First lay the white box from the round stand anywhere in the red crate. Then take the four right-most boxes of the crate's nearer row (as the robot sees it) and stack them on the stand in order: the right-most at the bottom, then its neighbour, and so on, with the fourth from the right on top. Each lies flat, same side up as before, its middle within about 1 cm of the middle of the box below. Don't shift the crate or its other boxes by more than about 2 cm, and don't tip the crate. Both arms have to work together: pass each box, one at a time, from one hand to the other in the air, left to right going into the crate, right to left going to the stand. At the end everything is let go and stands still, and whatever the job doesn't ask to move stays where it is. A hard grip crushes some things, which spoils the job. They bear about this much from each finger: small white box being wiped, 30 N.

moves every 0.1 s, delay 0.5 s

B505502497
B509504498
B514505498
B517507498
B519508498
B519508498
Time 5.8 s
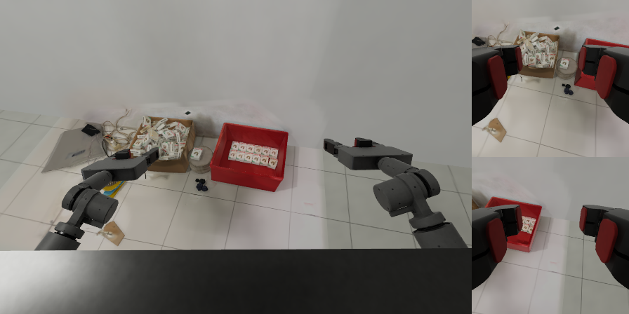C556 R607684393504565576600495498106e611630243 L391701393497564577600502501106e388632239 E500556

B519508499
B519508499
B519508499
B519508498
B519508498
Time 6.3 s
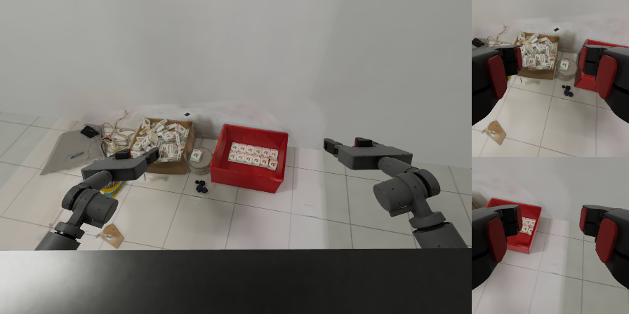C556 R607687393505565576600495498106e612633242 L392704393497564577600502501106e389635238 E500556

B519508498
B518509498
B518509498
B518509498
B519508498
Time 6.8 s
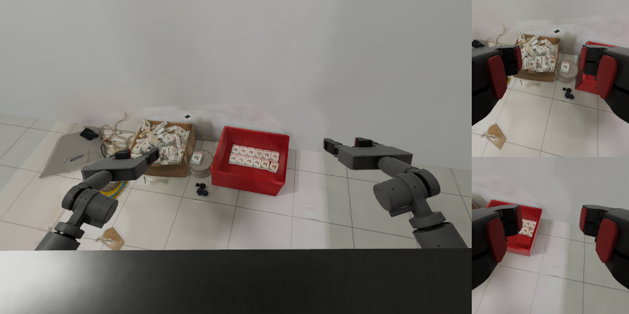C556 R609690391505565576600495498106e613636241 L394707392498564577600502501106e390638238 E500556

B519508498
B519508499
B519508499
B519508499
B519508498
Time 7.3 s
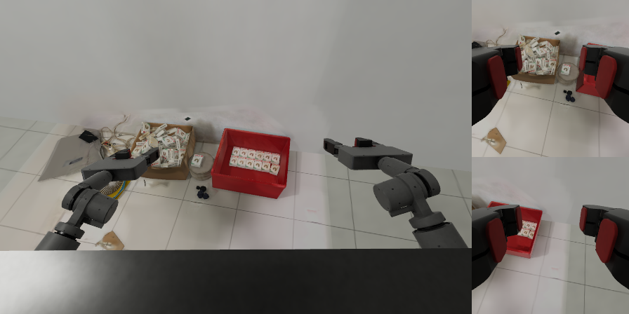C555 R607683392505565576600495497106e610629242 L392700394498564577600502500106e388631240 E500556

B519508498
B518508498
B518509498
B518509498
B519509498
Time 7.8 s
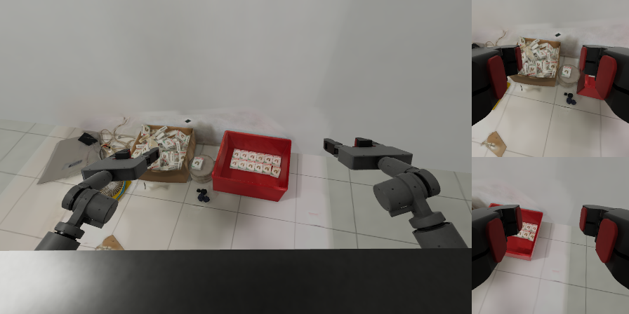C555 R610685393505565576600495497106e613631243 L394702395498564577600502500106e390633241 E500556

B519508498
B519508498
B519508499
B519508499
B519508498
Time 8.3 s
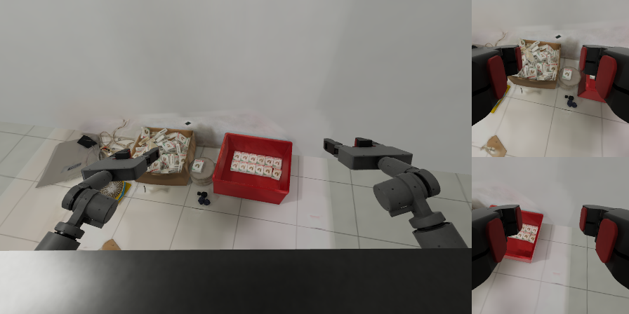C556 R610686394505565576600495498106e613632243 L394702395498564577600502501106e390633241 E500556

B519508498
B519509498
B518509498
B518509498
B518508498
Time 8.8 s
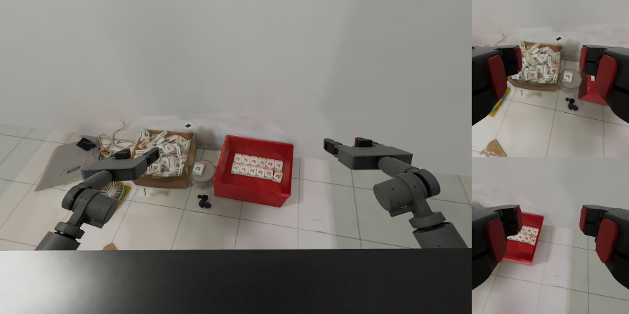C556 R610685393505565576600495497106e613631243 L395702395498564577600502500106e391633241 E500556

B519508498
B519508499
B519508499
B519508498
B519508498
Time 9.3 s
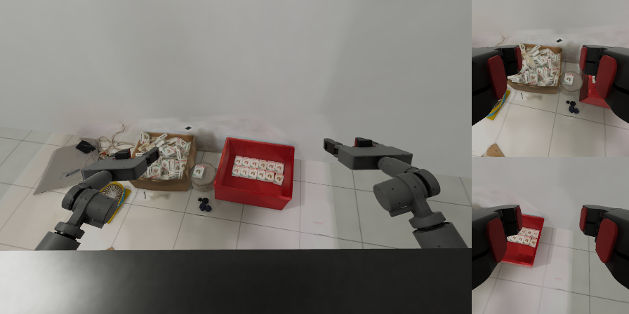C556 R610688393504565576600495498106e614634243 L394705393497564577600502501106e392636239 E500556

B519508498
B519509498
B518509498
B518509499
B518508499
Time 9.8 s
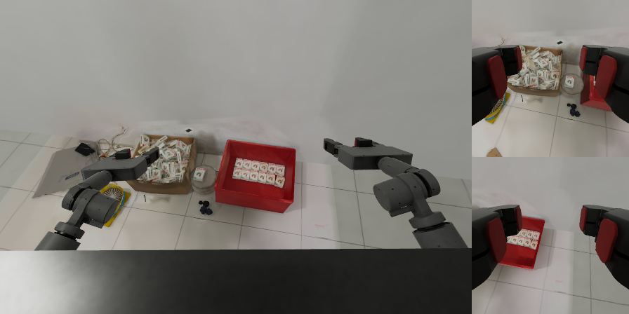C556 R608687391504565576600495499106e613633240 L392703390497564577600502502106e391635236 E500556

B519508498
B519508498
B519508498
B519508498
B519508498
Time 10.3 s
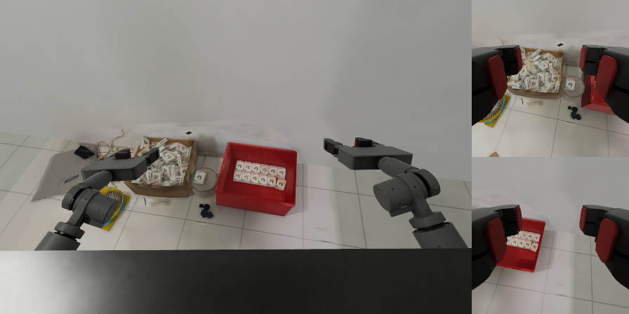C556 R609685394505565576600495498106e613631243 L393702394498564577600502501106e390633240 E500556

B519508499
B519509498
B518509498
B518509498
B518508498
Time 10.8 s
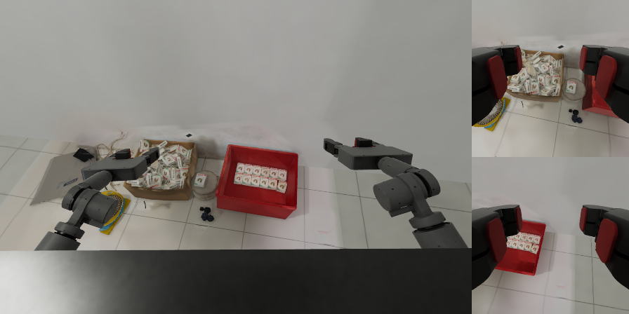C556 R610684393505565576600495498106e614630242 L394701394498564577600502501106e391632240 E500556

B518508498
B519508499
B519508499
B519508499
B519508498
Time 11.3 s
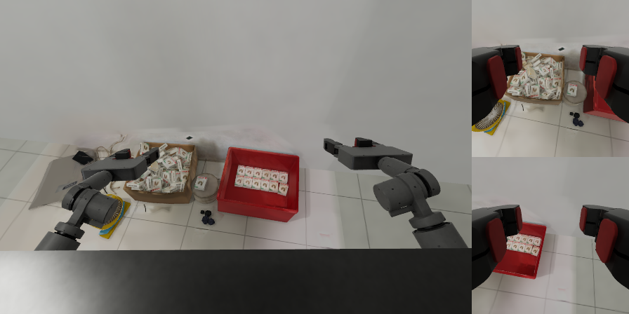C556 R609681395505565576600495498106e613627244 L393698395497564577600502501106e391629240 E500556

B519509498
B519509498
B519509498
B519508498
B518508498
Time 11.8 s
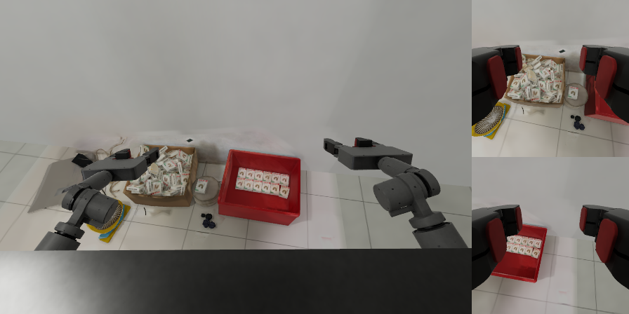C555 R614681395504565576600495499106e619627244 L399698394497564577600502502106e397629240 E500556

B518508498
B518508498
B518508499
B519508499
B519509499
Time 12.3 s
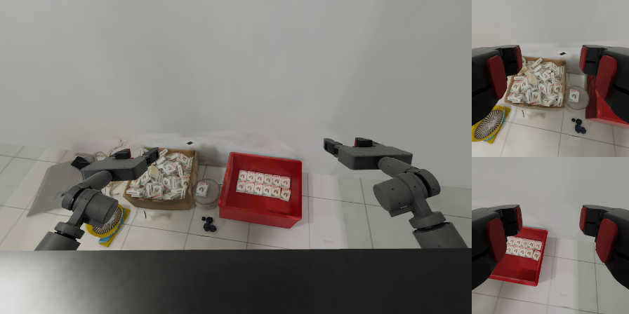C556 R610682393505565576600495497106e613628242 L395699395498564577600502500106e391630240 E500556

B519509498
B519509498
B519508498
B519508498
B519508498
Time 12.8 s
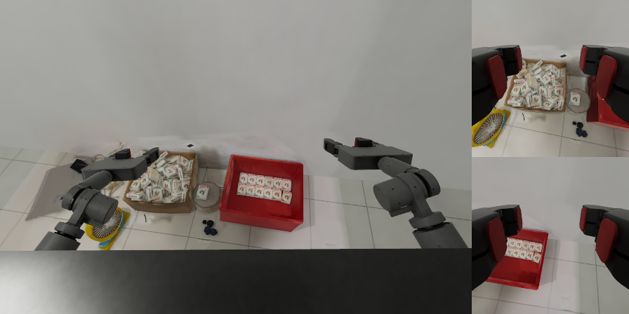C555 R609682389505565576600495498106e613628239 L393699391498564577600502501106e390630236 E500556

B518508498
B518508498
B518508498
B518508498
B519509499
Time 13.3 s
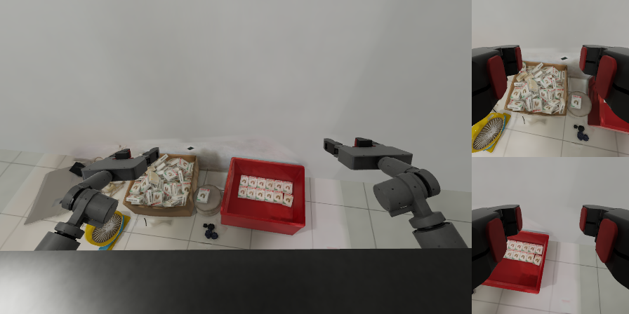C556 R610686391505565576600495497106e613632241 L395703394498564577600502500106e391634239 E500556

B519509499
B519509498
B519508498
B519508498
B519508498
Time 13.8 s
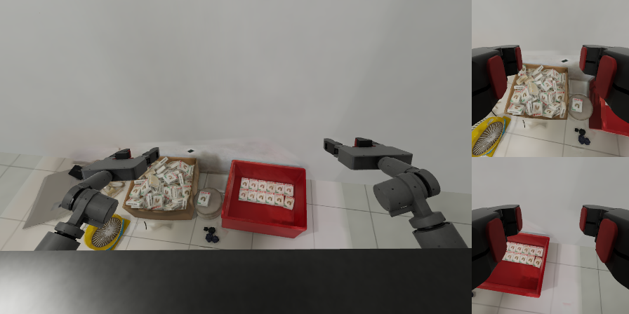C556 R607686398505565576600495498106e611632248 L391703399498564577600502501106e388634245 E500556

B519508498
B518509498
B518509498
B518509499
B519508499
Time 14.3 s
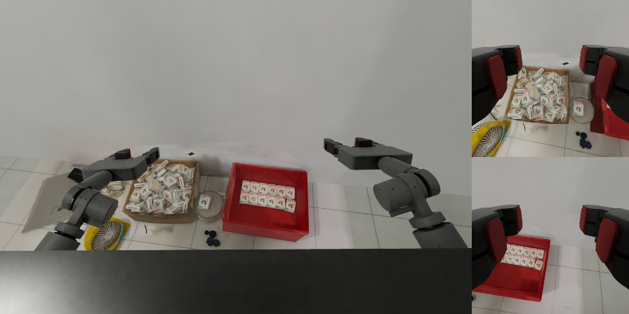C556 R609688393505565576600495497106e612634242 L393704395498564577600502500106e389636241 E500556

B519508499
B519508498
B519508498
B518508498
B518508498
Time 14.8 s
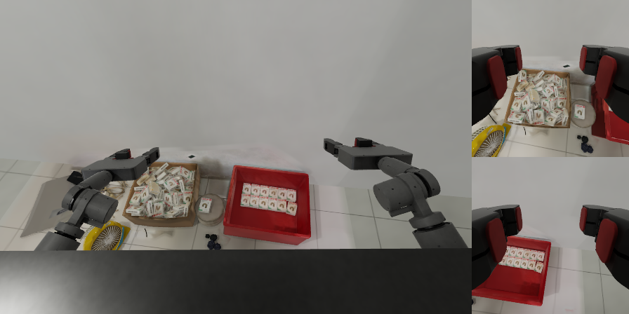C556 R609683394505565576600495498106e613629244 L394700395498564577600502501106e390631241 E500556

B518508498
B519509498
B519509499
B519509499
B519508498
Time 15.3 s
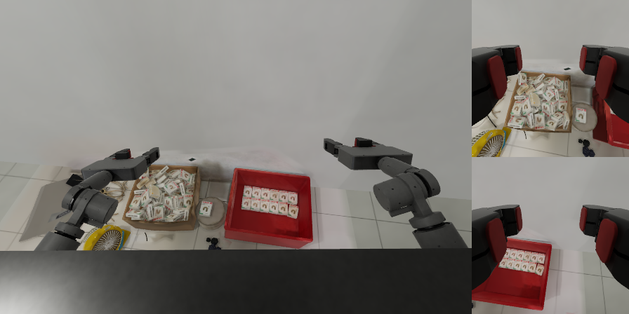C555 R610682390505565576600495498106e613628240 L394699391498564577600502501106e391630237 E500556

B519508498
B519508498
B519508498
B518509499
B518509499
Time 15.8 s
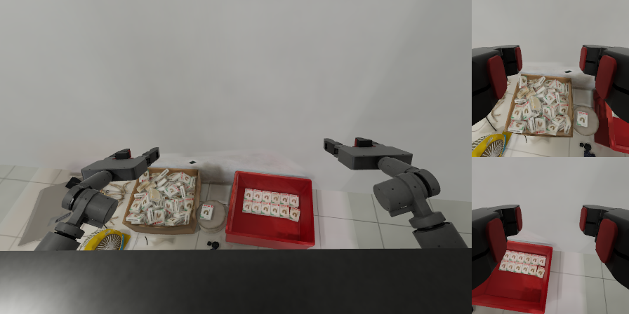C556 R611686395505565576600495498106e615632244 L395703395498564577600502501106e392634241 E500556

B518509498
B519508498
B519508498
B519508498
B519508498
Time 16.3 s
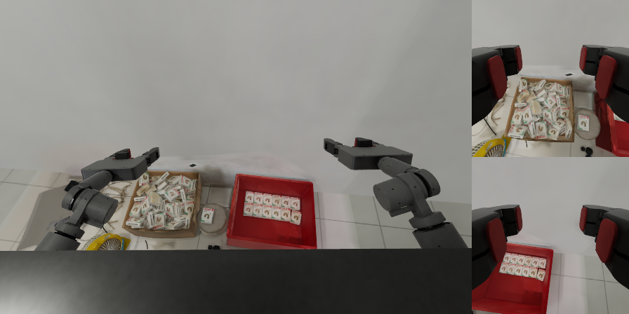C556 R608686392505565576600495498106e611633241 L392703393498564577600502501106e388634239 E500556

B518508498
B518508498
B518508499
B519508499
B519509498
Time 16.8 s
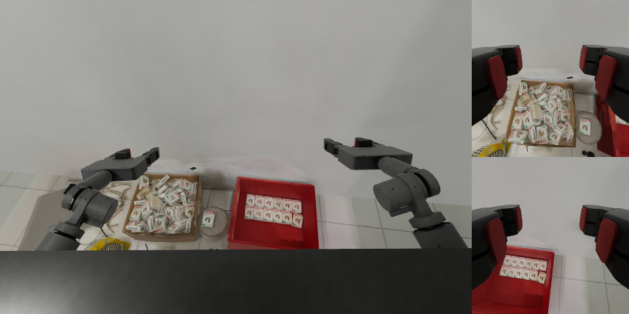C556 R611686393505565576600495498106e615632243 L396703394498564577600502501106e392634240 E500556

B519509498
B514507499
B509505499
B505503499
hold
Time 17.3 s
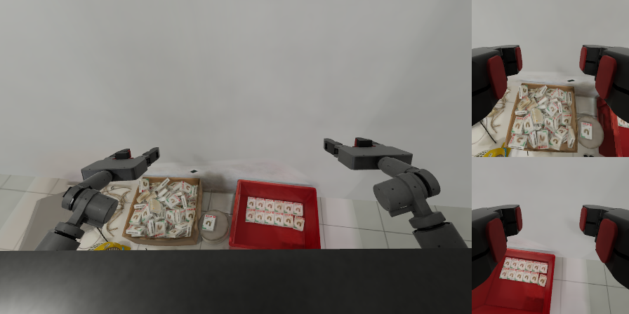C556 R607685395505565576600495497106e610631244 L392702397498564577600502500106e388633242 E500556

hold
hold
hold
L503502500e500500501
L512508501498503501500e502500506
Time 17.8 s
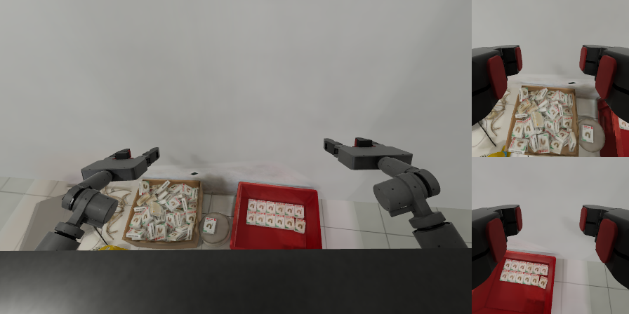C556 R601685391505565576600495497106e604631241 L386702394498564577600502500106e382633240 E500556

L525516501496507502500e504499512
L537522501494510502500e505498517
L548528499493514503500e507497522
L556532497492517504500e508496527
L564534494491519504500e509494531
L568532491491522505500e511492535
L569530486491525506500e512489537
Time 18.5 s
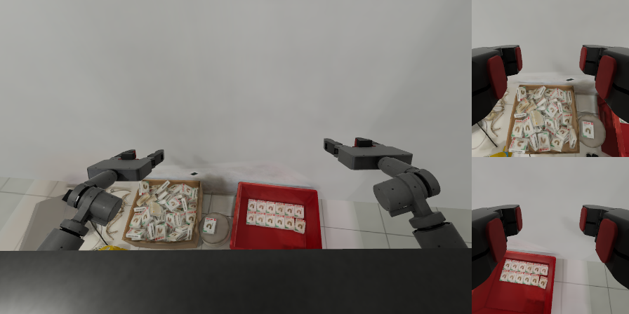C556 R601685391505565576600495497106e604631241 L392706394502567575600505493106e383633243 E500556

L568528481491527507500e513486539
L564525477491528507500e514483540
L557521474492528508500e514480540
L548516472493529508500e514478539
L538512470493529508500e514475537
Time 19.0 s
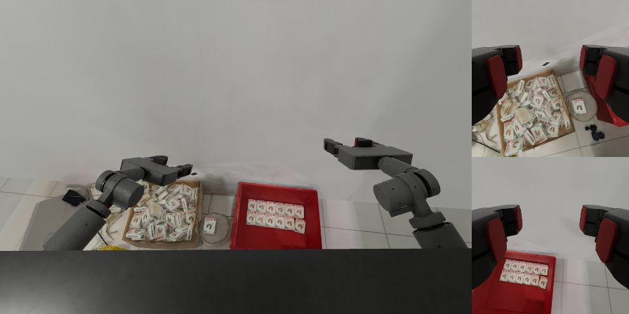C556 R601685391505565576600495497106e604631241 L424724390519578559590510458106e387630257 E500556

L527508471493528508500e514473536
L518504472494526507500e514472533
L509499475495525507500e512472528
L501497477496523507500e512472525
L495493482496520506500e511473522
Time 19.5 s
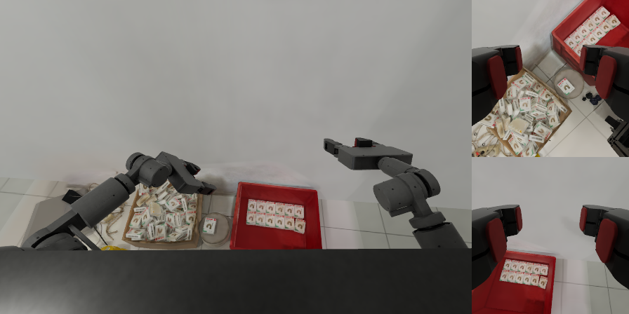C556 R601685391505565576600495497106e604631241 L453737376531589533555511417106e394620277 E500556

L491492485497518505500e511473520
L490490489497515504500e509476517
L489491492498512504500e510476515
L490490496499510503500e507481511
L492493496499507502500e507485508
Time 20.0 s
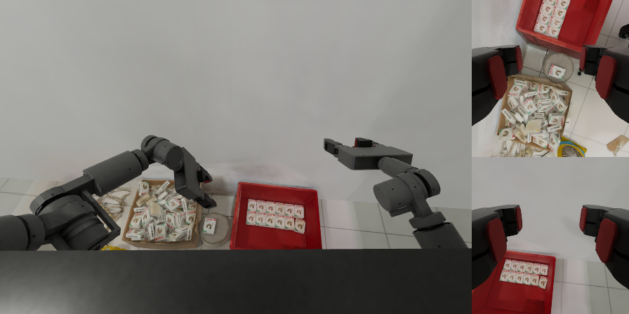C556 R601685391505565576600495497106e604631241 L459739362527596509511506401106e401606293 E500556

L495496498499504501500e506489505
L498498499e504494503
hold
hold
hold
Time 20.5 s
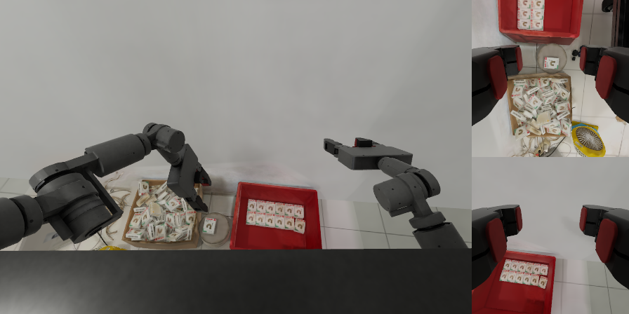C556 R601685391505565576600495497106e604631241 L454735356522598499487502401106e405596300 E500556

hold
R497504497499502502500 L500505501
R493508494497505504500 L500510501
R491509494497506505500e504508508 L500512501
R491511494497505505500e510511509 L500514501e504508503
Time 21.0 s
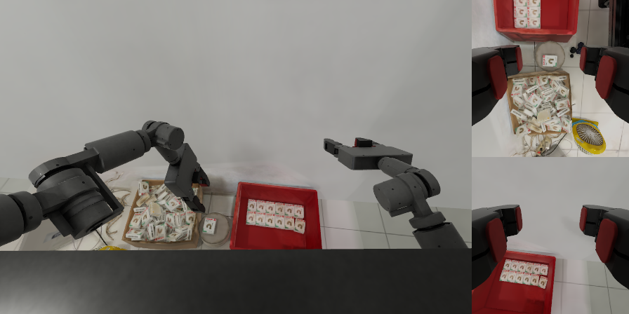C556 R601685391505565576600495497106e604631241 L452734355521598498485501401106e406594301 E500556

R494510493497505504500 L500512500
R492511493497505504500 L500513500
R491510494497505504500 L499512500
R492512493497506504500e496513509 L499514500
R491509493497506505500e496509507 L499513501
R492511494497505505500 L499514501
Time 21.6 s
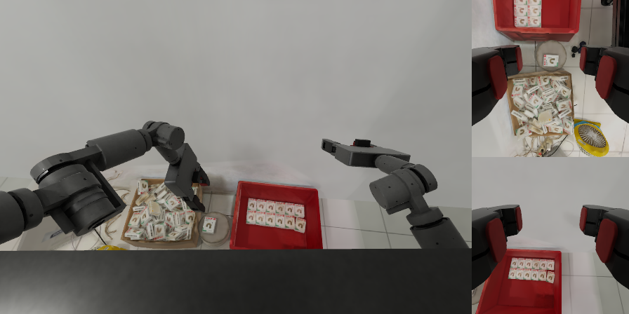C555 R605684392506568573599502490106e612630247 L459734359521598499486502401106e415591304 E500556

R492510494497505505500 L499513500
R492511494497505504500 L499514499
R491510493497505504500 L499513500
R491511493497506505500 L500514501
R492509494497506505500 L499512500
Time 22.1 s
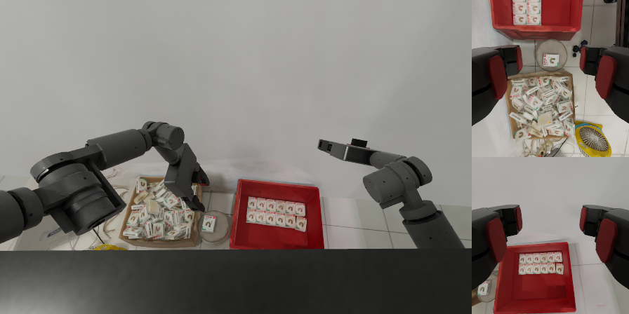C555 R599684389508573568597509479106e606630252 L457735361521598498485502401106e414591307 E500556

R492511494497505504500 L499514501
R491510494497505504500 L499513501
R492511494497506505500e500512509 L500514501
R492509493498506505500e503508508 L499513500
R494511493497505504500 L499514500
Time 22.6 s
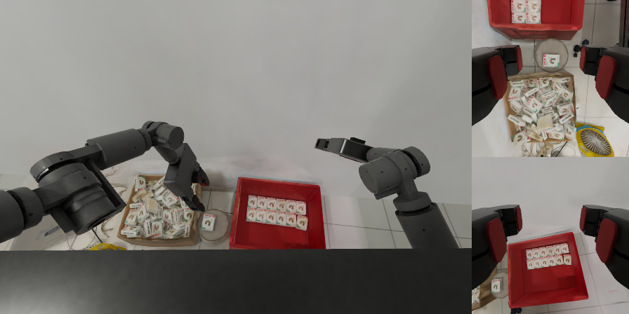C555 R598682387507577563594516470106e605629258 L461734362521598499485502401106e418590307 E500556

R492510493497505504500 L499512500
R491511494497505505500 L499514501
R491510494497505505500e500507508 L499513500
R491512494497505505500e503511511 L500514500
R493510493497505504500 L500513501
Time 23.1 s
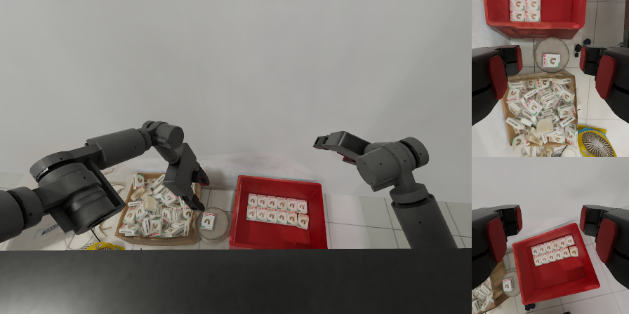C556 R594683377508581558589521459106e600630256 L459736355521598499485502401106e416592300 E500556

R492511494497506504500 L499514501
R491511494497506505500e500504505 L499514500e499510498
R491509494497505505500e503507508 L500513500
R493511493497505504500e502505504 L499514500
R492509493497505504500 L499512500
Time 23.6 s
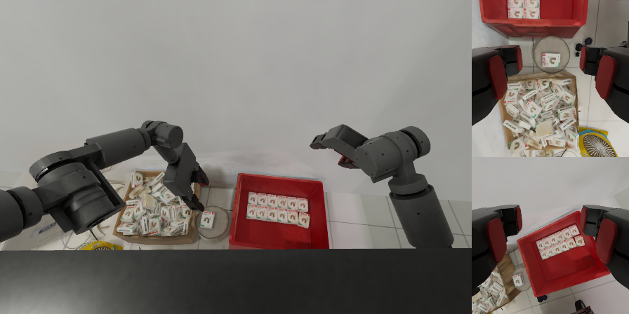C556 R590682378505585553583526451106e600629265 L460737358521598499486502401106e417593302 E500556

R492511493497505504500e499506503 L499513501
R491510494497505505500 L499513501
R492512494497506505500e501506503 L499515500
R492510493497506505500 L499512501
R492511494498505504500e501506503 L499514500
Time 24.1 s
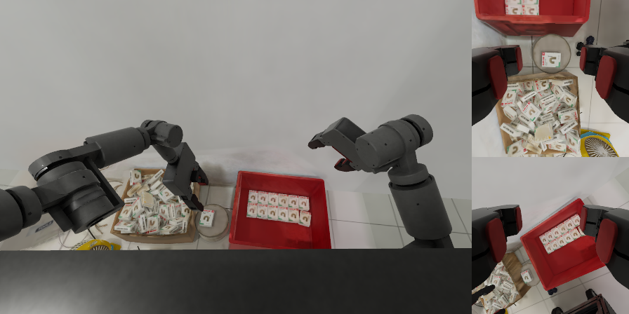C556 R586679371504587548574530440106e598625266 L459735355521598498485501401106e417591301 E500556

R492510494497505504500 L499512500
R492511493497505505500e499511508 L499514501
R492509493497506505500 L499513501
R492512493497505504500 L500514501
R492509494497505504500 L500512500
